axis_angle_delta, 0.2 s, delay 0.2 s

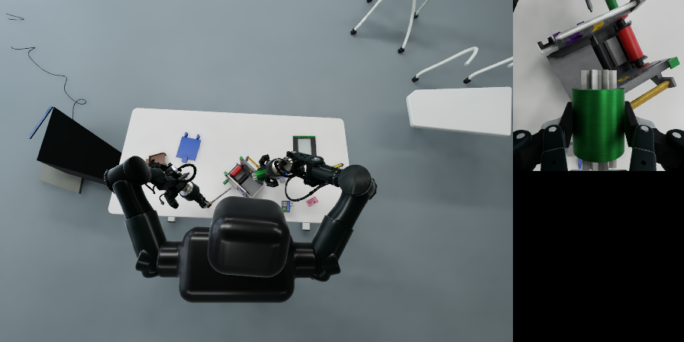R 355 -72 191, 9 40 -91, 91 33 24, 49. L 235 176 91, -23 -42 -88, 69 57 -45, 16. Camera 10 -45 1283, 31 0 -95, 2 -100 1

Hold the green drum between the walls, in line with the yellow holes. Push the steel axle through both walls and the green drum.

right position: 0.9 5.6 0.4; rotation: 0.13 -0.19 0.97 18.0; gripper: 0.7
left position: -0.9 -2.5 0.5; rotation: -0.23 0.27 0.93 9.1; gripper: 0.0
